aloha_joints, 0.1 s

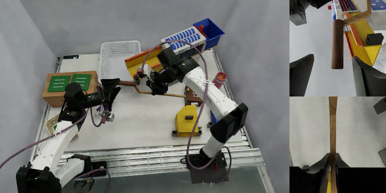R joints 31 97 102 -67 -30 -43, 289 -54 239, 9 63 -77, 99 -15 0, 9. L joints -12 61 43 9 62 100, 292 105 306, 28 -96 -7, 3 8 -100, 65. Camera -141 10 932, 51 -3 -86, -7 -100 -1
[-0.216, 1.059, 0.752, 0.166, 1.079, 1.741, 0.78, 0.549, 1.690, 1.776, -1.168, -0.522, -0.748, 0.11]

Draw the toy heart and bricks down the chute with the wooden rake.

[-0.277, 1.109, 0.772, 0.174, 1.005, 1.688, 0.78, 0.549, 1.690, 1.776, -1.168, -0.522, -0.748, 0.00]
